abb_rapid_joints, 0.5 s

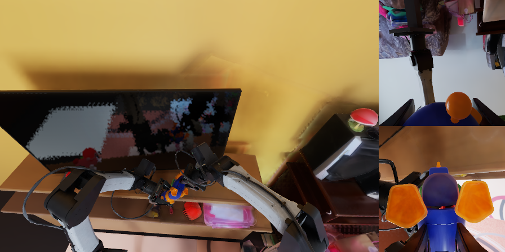R joints 40 92 76 -45 -22 61, 258 -7 181, 10 58 -81, -23 -77 -59, 25. L joints -23 104 46 -10 76 -107, 218 40 100, -30 -93 -22, 94 -32 9, 51. Camera -57 -34 836, 70 3 -71, 6 -100 2
T_ROB_R: MoveAbsJ [40.3,91.9,76.2,-45.0,-22.4,61.3], vmax, fine, tool0;
T_ROB_R: g_MoveTo 24.9;
T_ROB_L: MoveAbsJ [-22.8,104.3,45.8,-10.1,76.4,-107.1], vmax, fine, tool0;
T_ROB_L: g_MoveTo 51.2;

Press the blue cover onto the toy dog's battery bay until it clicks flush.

T_ROB_R: MoveAbsJ [40.4,92.2,74.2,-42.7,-22.4,61.5], vmax, fine, tool0;
T_ROB_R: g_MoveTo 21.4;
T_ROB_L: MoveAbsJ [-23.1,104.9,47.0,-12.7,76.8,-104.6], vmax, fine, tool0;
T_ROB_L: g_MoveTo 13.9;
